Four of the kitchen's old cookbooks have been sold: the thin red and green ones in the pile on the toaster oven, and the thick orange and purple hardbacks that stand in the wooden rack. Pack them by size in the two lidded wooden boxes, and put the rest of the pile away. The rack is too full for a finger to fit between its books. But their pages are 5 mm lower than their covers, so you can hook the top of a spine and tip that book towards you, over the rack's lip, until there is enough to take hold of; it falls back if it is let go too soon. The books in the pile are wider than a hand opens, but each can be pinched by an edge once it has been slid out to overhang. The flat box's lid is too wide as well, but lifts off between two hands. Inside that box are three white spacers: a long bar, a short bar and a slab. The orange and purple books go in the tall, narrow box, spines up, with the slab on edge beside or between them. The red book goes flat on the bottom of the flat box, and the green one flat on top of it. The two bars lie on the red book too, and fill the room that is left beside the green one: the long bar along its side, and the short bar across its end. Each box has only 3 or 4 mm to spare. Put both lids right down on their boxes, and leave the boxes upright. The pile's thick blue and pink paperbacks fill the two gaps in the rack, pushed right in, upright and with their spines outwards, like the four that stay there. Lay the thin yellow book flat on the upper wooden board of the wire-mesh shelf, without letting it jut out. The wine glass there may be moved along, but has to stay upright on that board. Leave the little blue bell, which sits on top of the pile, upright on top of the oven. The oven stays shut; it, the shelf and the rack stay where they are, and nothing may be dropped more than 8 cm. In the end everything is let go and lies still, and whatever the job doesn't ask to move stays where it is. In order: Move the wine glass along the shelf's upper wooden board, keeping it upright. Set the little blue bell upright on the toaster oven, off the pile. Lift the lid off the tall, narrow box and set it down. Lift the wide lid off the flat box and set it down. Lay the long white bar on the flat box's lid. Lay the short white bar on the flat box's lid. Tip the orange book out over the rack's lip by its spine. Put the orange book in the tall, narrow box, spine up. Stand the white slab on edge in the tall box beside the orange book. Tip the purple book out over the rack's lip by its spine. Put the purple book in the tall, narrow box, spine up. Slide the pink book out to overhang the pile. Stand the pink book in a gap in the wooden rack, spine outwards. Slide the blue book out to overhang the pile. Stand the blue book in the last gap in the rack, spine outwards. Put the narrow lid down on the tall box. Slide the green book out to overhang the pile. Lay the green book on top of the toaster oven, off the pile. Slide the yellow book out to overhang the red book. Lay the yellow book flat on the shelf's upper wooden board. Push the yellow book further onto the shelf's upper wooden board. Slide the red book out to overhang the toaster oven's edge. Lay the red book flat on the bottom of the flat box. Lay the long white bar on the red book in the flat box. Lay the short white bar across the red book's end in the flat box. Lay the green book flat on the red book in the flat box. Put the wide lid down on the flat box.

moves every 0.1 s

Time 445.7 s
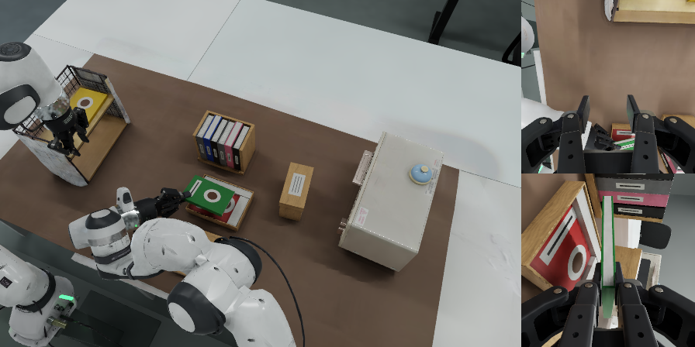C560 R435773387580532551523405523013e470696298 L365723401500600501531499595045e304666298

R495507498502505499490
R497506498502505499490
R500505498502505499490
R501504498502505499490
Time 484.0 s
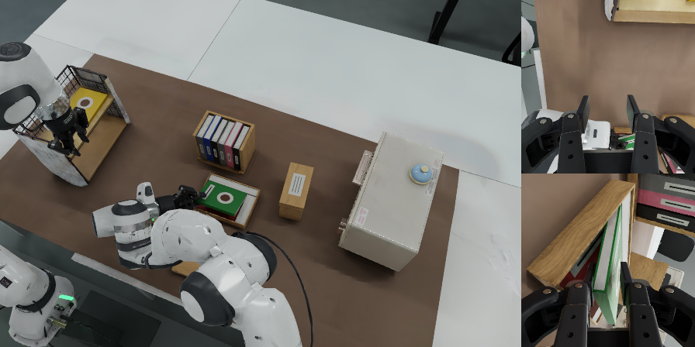C560 R445786392576547545527414543026e477695301 L365723401500600501531499595045e304666298

R498494488491503513500
R495493487492503512500
R493492486492503511500
R490490485494502509500
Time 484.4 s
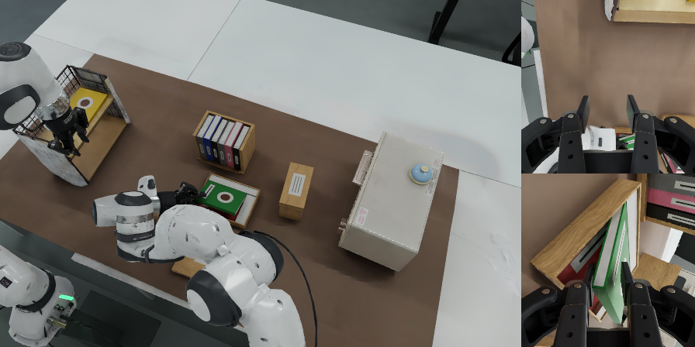C560 R445785391572556540536420548027e480692301 L365723401500600501531499595045e304666298

R488489484496501507500
R487488483497501505500
R487487482497501504500
R487486482498501503500
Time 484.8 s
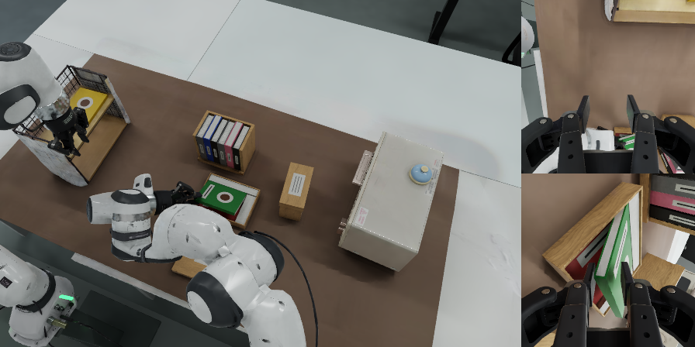C560 R441783390570560539539422550027e480692300 L365723401500600501531499595045e304666298

R488484482498502503500
R492486484498502502500
R495488485
R497490486
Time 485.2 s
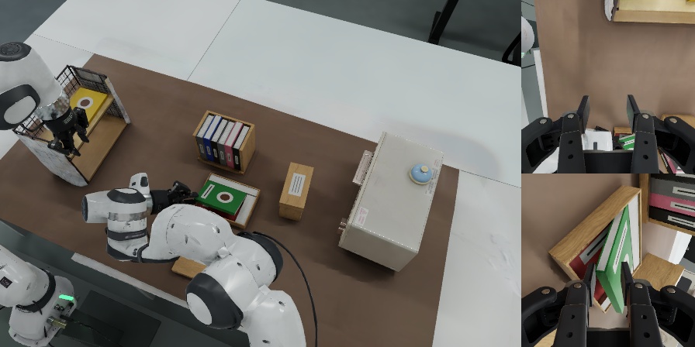C560 R439781389569561539540423550027e480691300 L365723401500600501531499595045e304666298

R498492486
R499492486
R499492488
R500493492
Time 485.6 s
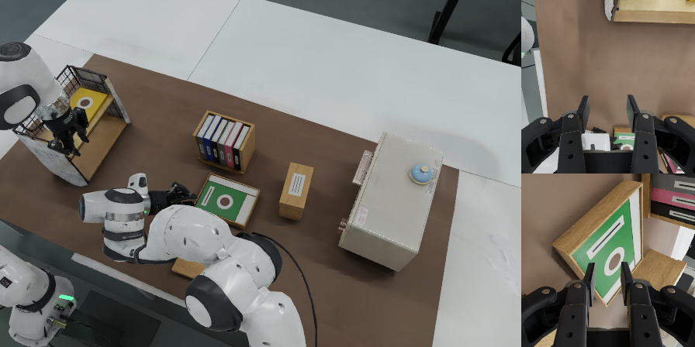C560 R438780387569562537541424550027e480690299 L365723401500600501531499595045e304666298

R501497495
R503501497
R503504499
R503504500
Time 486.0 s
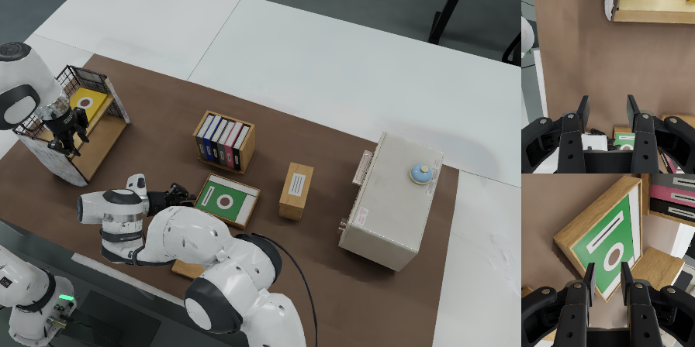C560 R438778385570562536541424551027e480689298 L365723401500600501531499595045e304666298

R502503501
R501502502
R499501502
R499500502
R498500502
R498500502
R499500502
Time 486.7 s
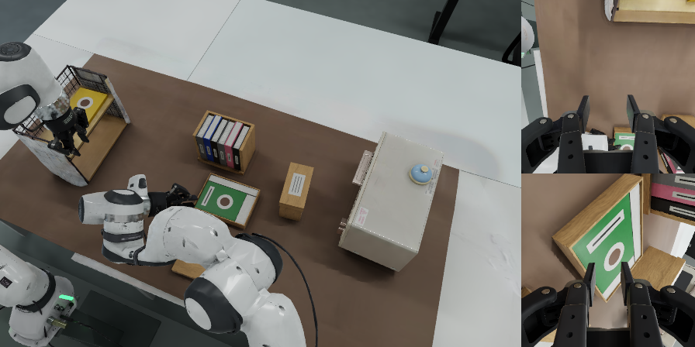C560 R439779385570562536541424551027e480689298 L365723401500600501531499595045e304666298

R499500501
hold
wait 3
R499491500 L509510492498500500490
R498482499 L517520485495501500490
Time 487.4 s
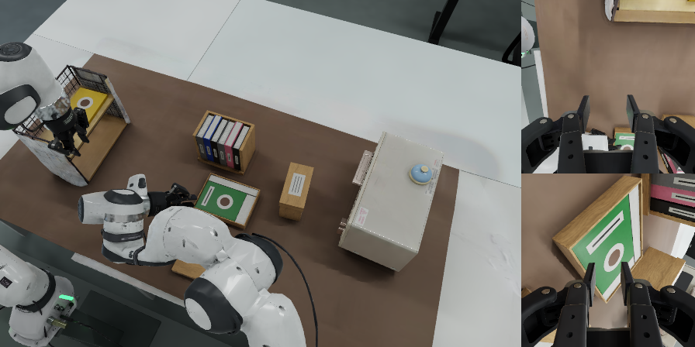C560 R438778385569562537541424550027e480689297 L365724400499600500531500595040e304666298

R497474498 L525528479493501499490
R499472493498499501500 L531535474492501498490
R502473487495498501500 L535538471491500497491
R506476483493498501500 L536537471492499497491
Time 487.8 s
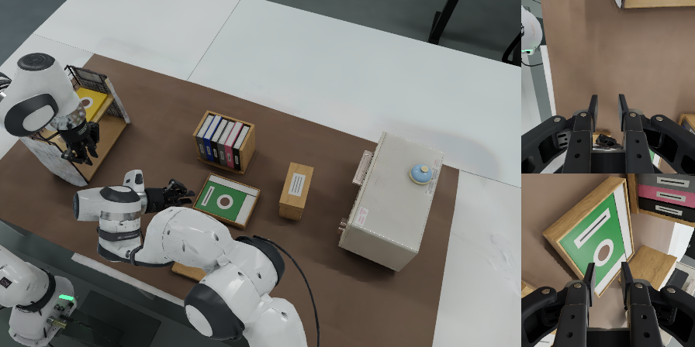C560 R438771385568563537542424550027e481685294 L372732394497600493535508593026e307665301

R515482476490496502496 L537537471493498496492
R523488470487494503500 L537537471494498496493
R528492467486493504500 L536536472495498496493
R533494464485492505495 L536536471496497496495
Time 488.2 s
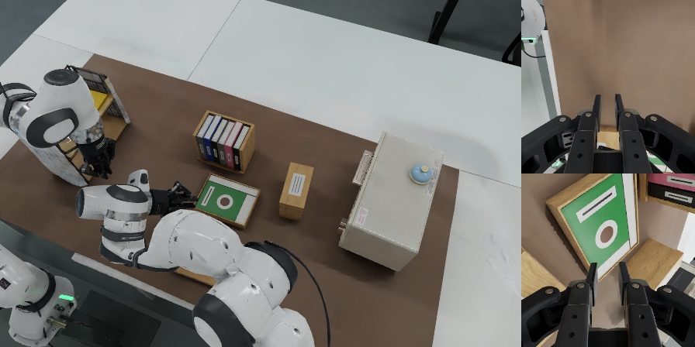C560 R442768378564570532544433559023e487678288 L380742387497599487536514592018e309664303

R534494462485491505495 L537537471497497496495
R534494461486491505500 L536536471498497496500
R533494461486491505500 L536536470499497496500
R533495461487491506500 L535536470500496496500
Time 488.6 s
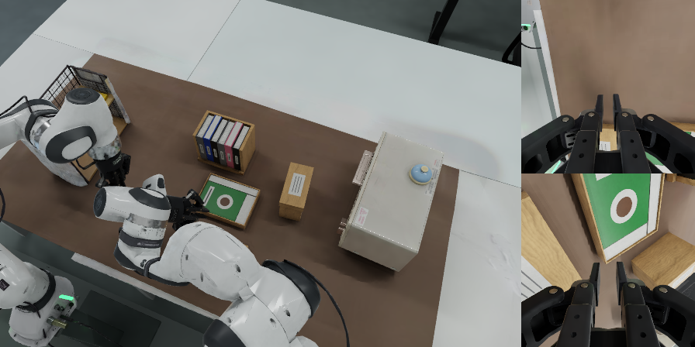C560 R450768369557578526545444570018e493670277 L388750381497599485538515591014e310663305

R531495462488491506500 L534535471501496496500
R530497464489490507495 L534536470502495497500
R529499464489490507495 L534536470503495497500
R528500466490491508495 L533535470504495497500
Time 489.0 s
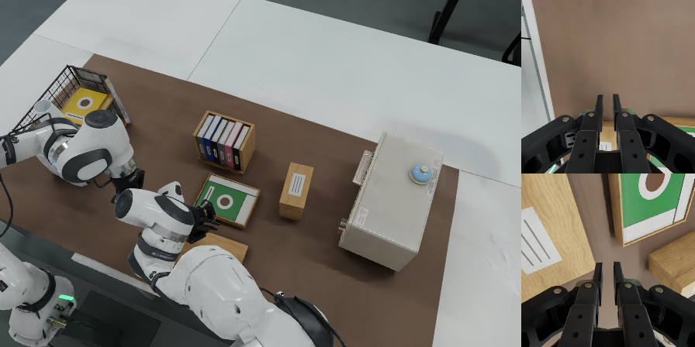C560 R460769358547586518544459580013e495664259 L398760374497599488538512592014e313663306

R528503468491491509500 L533536470504495496500
R527505470492491510500 L533536470504495496500
R525506471493491510500 L532535471503495496500
R523509472493491511500 L531535471503495497500
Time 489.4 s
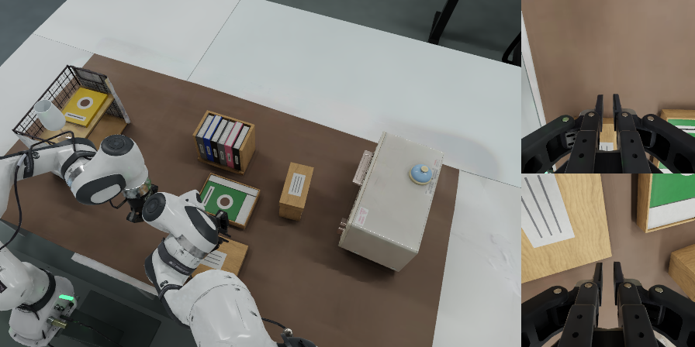C560 R467772351537592513544471585013e495662246 L406768367497600493538507592014e315663307

R520512472494490512500 L532535471503495497500
R517514472494490513500 L531535472503495497500
R515516472494490513500 L531536472504496497500
R513516472495491513500 L529535474504496497500
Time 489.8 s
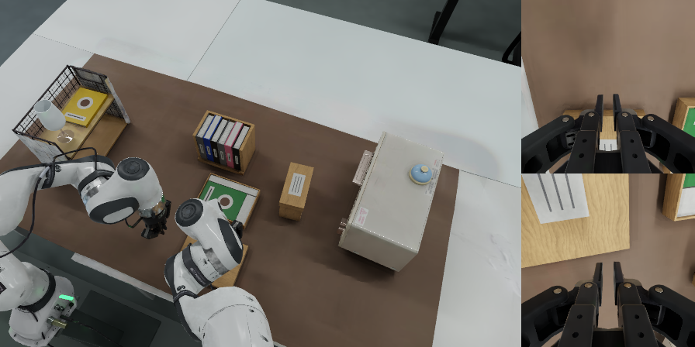C560 R476778343522597507542484589013e496662236 L417778359499600497537504593014e321662310

R510514475495491512500 L525532478504496498500
R506510479496492510500 L519526483504496498500
R504508481496492509500 L511518490503496498500
R501507483497493508500 L506510495502496498500
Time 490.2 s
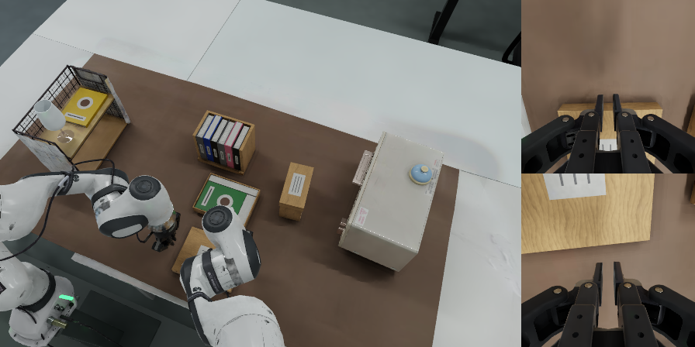C560 R480783338511599504541492591013e499662232 L422785353499600499537502593014e326662314

R500506485497493507500 L502504499502496498500
R499505487498493506500 L501502500502496498500
R498503488498493506500 L501501500502497498500
R497502489498493505500 L501501500502497498500
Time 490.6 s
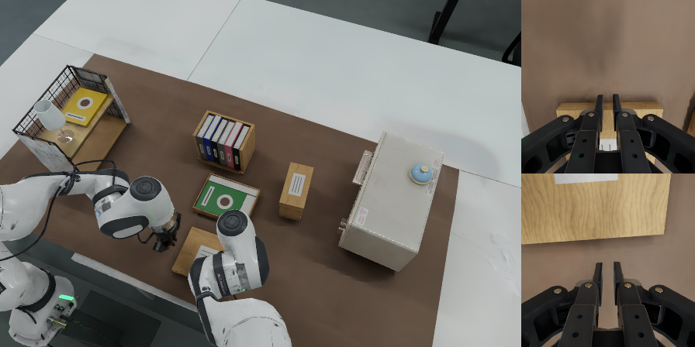C560 R483786335506600502540496592013e500662231 L423786353499600499536501593014e327662314

R496501490498493505500 L500502500502497499500
R496501490498494505500 L498502500
R495500491498494504500 L497502500
R494499493499494503500 L497501501
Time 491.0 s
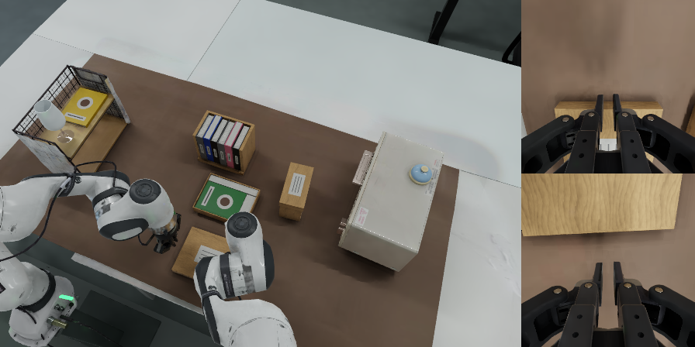C560 R484787333502600500538499592013e501662231 L423786353500600500534500594014e326662314

R492497495499494502500 L498500501
R491496496500495502500
R490495496500495502500
R491495496500495501500
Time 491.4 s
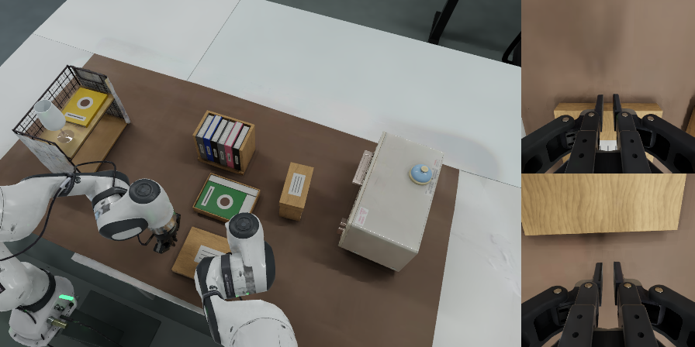C560 R484788332500600500537499593013e502662231 L423787353500600500533500594014e326662314

R492495497500496501500
R495496497
R498498497
R501499498
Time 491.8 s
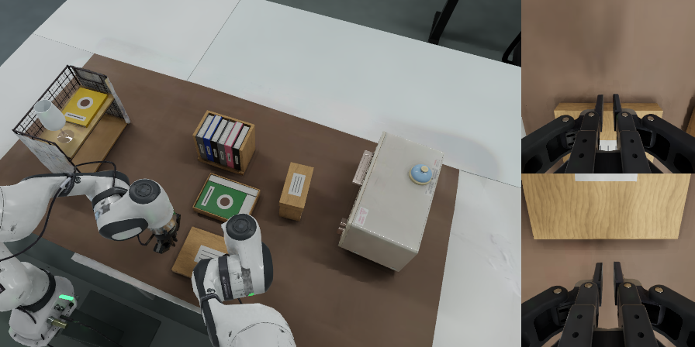C560 R482786332500600501534499594013e502662229 L423787353500600500533500594014e326662314

R502500498
hold
hold
hold
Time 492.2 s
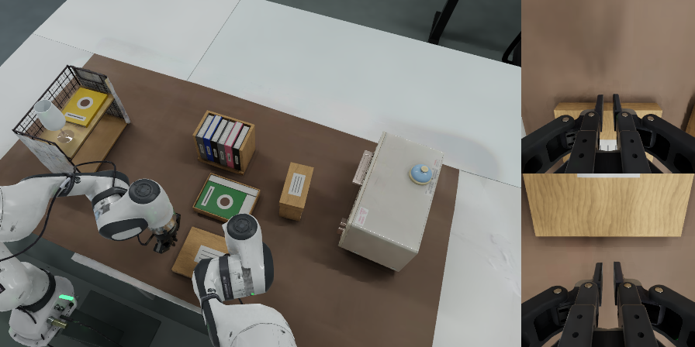C560 R482787331500600501534500594013e502662229 L423786353500600501533499594014e326662314

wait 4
R498508502 L500508499
R498515502 L501515499
R497520502 L502519499
R497519503 L504518499
R495521504 L506519498
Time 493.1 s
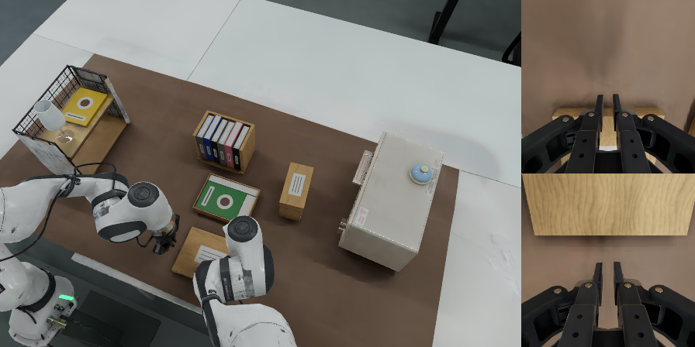C560 R483788331500600500534500594013e502662230 L422788353500600502534498594014e327662314

R494521506 L507519499
R494522506 L507519499
R494522506 L507519499
R494522506 L508519499
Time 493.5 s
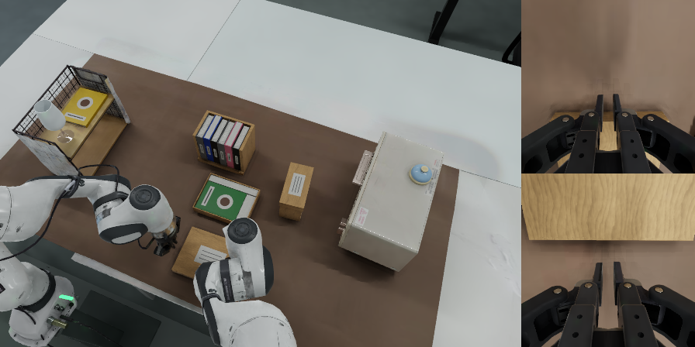C560 R482791331500600500533500594013e502662232 L422792353500600502534498594014e328662316

R494521506 L508519499
R495519506 L507516499
R495516505 L507514500
R496513505 L506511500
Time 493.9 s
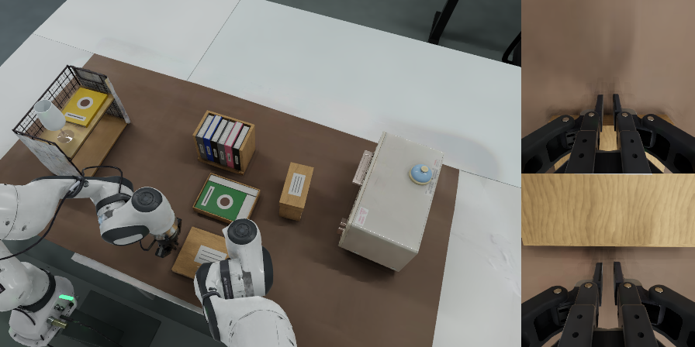C560 R482794331499600500533500594013e502661235 L422794353500600502534498594014e330663318

R496511505 L506509501
R497510505 L506508501
R497510505 L506507501
R497510504 L505507501
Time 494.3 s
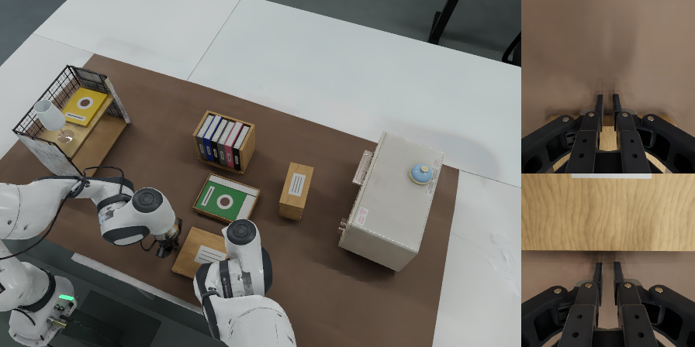C560 R481795332499600501533500594013e502661236 L423795353500600502534498594014e331663319

R499508503 L504505501
R501505502 L504503501
R502501503 L504500501
R503498503 L503498500
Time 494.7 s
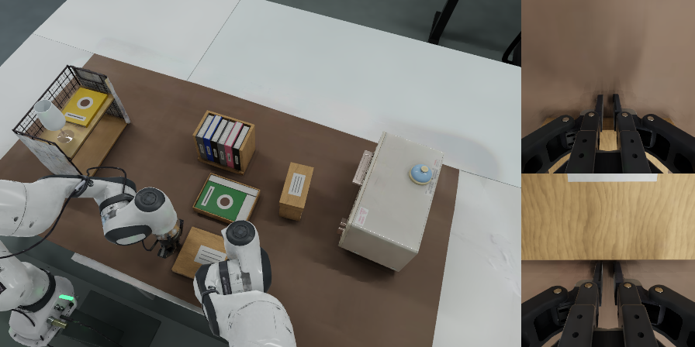C560 R481798332499600500534500594013e501661239 L424797353500600501533499594014e332663320

R502496503 L502497500
R501496502 L500498500
R501497501 L499498500
R501498499 L498499499
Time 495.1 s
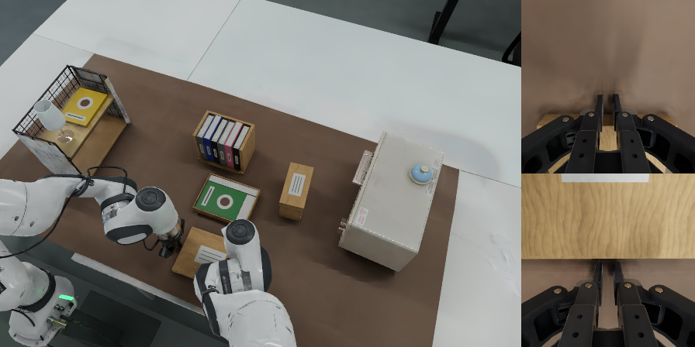C560 R481797333499600501534499594013e501661239 L424796353501600501533499594014e332663321

R501499498 L498499499
R501499498 L498499499
R501499498 L498499500
R501499498 L498499500
R500499498 L498499500
R500499499 L498499500
R500498499
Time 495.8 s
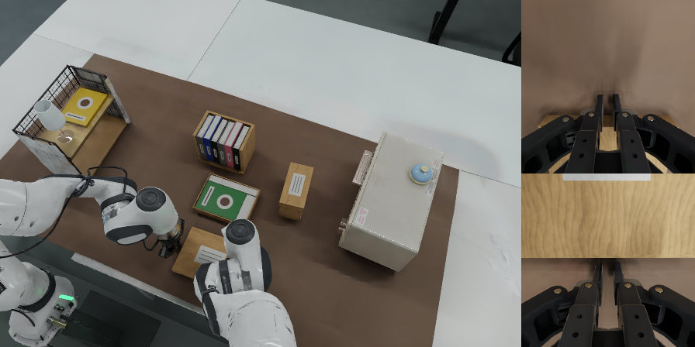C560 R481797332500600500534500594013e501661239 L424796353500600500533500594014e332663321

hold
hold
R498498501 L502498500
R496499501 L504498499
R494499502 L506499498
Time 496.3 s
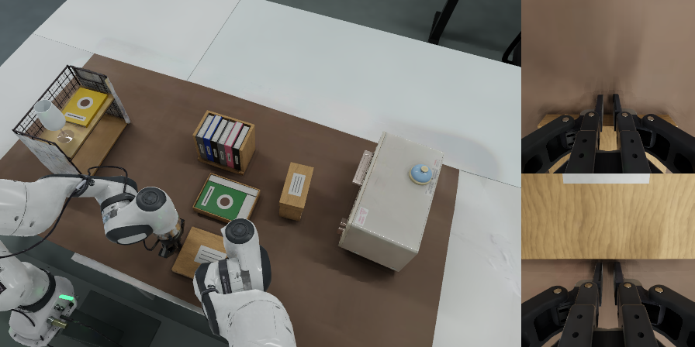C560 R480797333500600500534500594013e501661239 L424796353500600501533499594014e332663321

R493500502 L507499497
R492500502 L508501496
R491501503 L509502495
R493501502 L508503496
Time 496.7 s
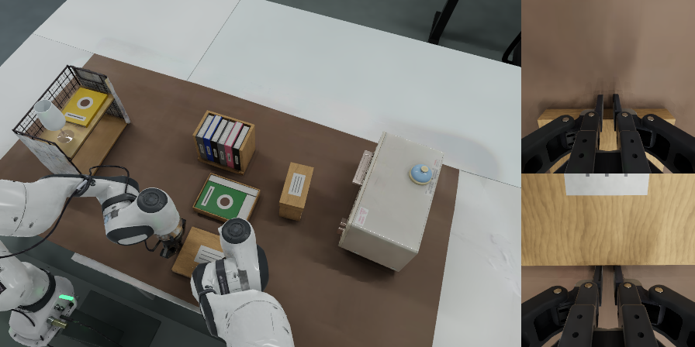C560 R479796333500600501534499594013e501661239 L426795353500600502533498594014e333663320

R495502502 L506504496
R496503501 L505505497
R497503501 L504505497
R497503501 L504505497
R497503501 L504505497
R497503501 L504505497
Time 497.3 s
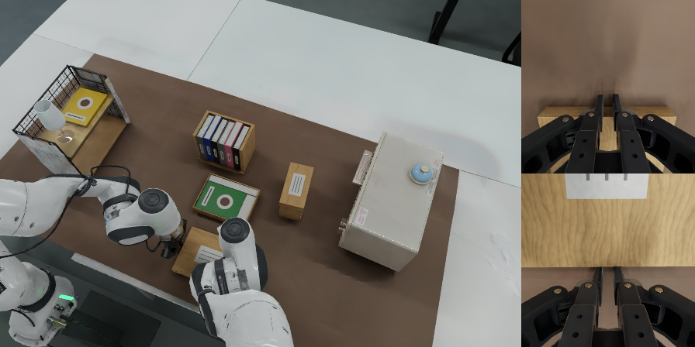C560 R478796333500600501534499594013e501661239 L426795352500600502533498594014e333663321

R497504501 L504504498
R497503501 L504502498
R497503501 L504500499
R497502502 L504499499
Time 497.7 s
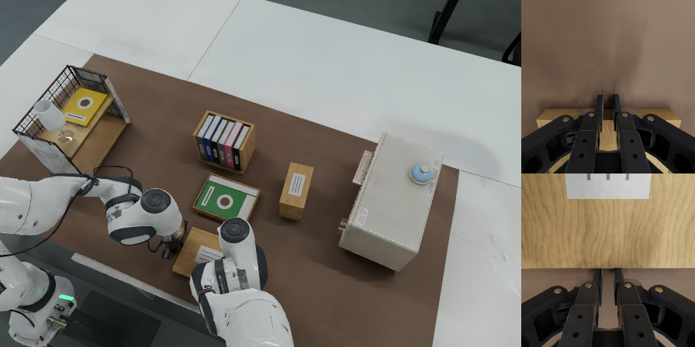C560 R478796333500600500534500594013e501661240 L426796352499600501534500594014e334663322

R497501502 L504498500
R497500502 L504498500
R496500502 L503498500
R496499502 L503498500
R496499502 L503498500
R496499502 L503499500
R496499502 L503499499
R496487502 L503487499
R496475501 L503476499
